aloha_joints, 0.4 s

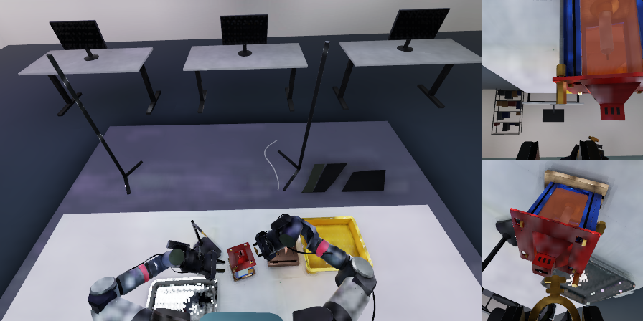R joints -64 -59 38 -110 -87 71 27, 355 -65 257, 2 54 -84, -86 -41 -29, 37. L joints -43 78 -47 -114 123 36 -15, 295 99 210, 5 -83 -56, 100 6 -1, 25. Camera -84 -27 1337, 69 3 -73, 1 -100 -3
[-0.743, 1.363, -0.813, -1.986, 2.144, 0.626, -0.260, 0.54, -1.126, -1.031, 0.658, -1.916, -1.515, 1.238, 0.470, 0.83]

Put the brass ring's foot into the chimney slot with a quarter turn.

[-0.743, 1.363, -0.813, -1.986, 2.144, 0.626, -0.260, 0.54, -1.225, -0.883, 0.747, -1.615, -1.717, 1.237, 0.417, 0.00]
